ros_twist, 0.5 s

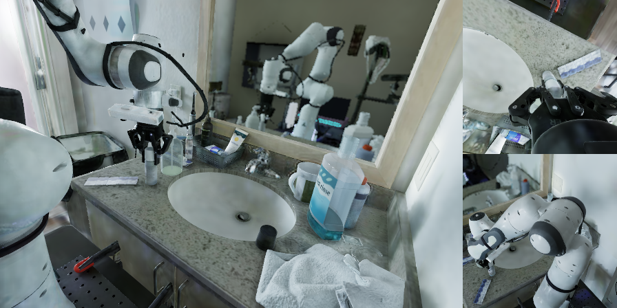R 393 155 87, -2 -1 -100, -34 94 0, 36. Camera -35 -369 403, 80 45 -39, 53 -84 11

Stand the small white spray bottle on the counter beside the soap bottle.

twist: {linear: {x: 0.000, y: 0.000, z: -0.006}, angular: {x: -0.01, y: 0.00, z: 0.00}}
gripper: {position: 0.000}
